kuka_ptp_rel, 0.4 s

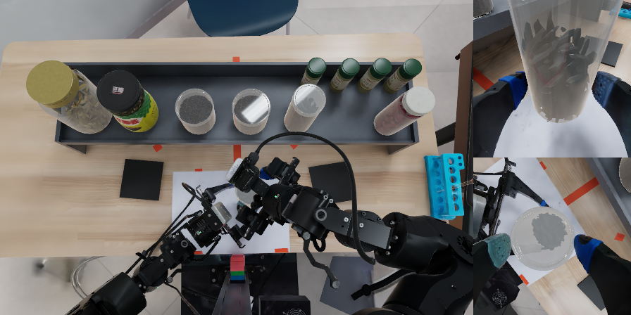R joints 41 46 -66 127 51 -15 -70, 222 -31 199, 28 39 -88, 82 -57 1, 61. L joints 2 -25 53 73 -12 -5 -31, 222 -28 98, 59 -80 -15, -80 -59 -1, 61. Camera 153 -7 848, 20 0 -98, -3 -100 -1

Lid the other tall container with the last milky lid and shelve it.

R: PTP_REL {A1 -0.03, A2 0.22, A3 -0.22, A4 0.10, A5 -0.01, A6 -0.29, A7 0.46}
R: GRIP(46.3)
L: PTP_REL {A1 0.13, A2 -0.24, A3 0.01, A4 0.16, A5 -0.08, A6 0.07, A7 -0.11}
L: GRIP(44.7)
